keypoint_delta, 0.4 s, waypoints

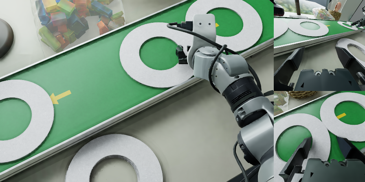R 139 624 485, -1 66 75, 100 1 1, 65. L -239 622 142, 7 28 96, 98 -19 -2, 83. Camera 673, 0 86 51, 100 0 0

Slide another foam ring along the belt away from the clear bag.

R516499505513500507521500490 L500500500504499500495500500
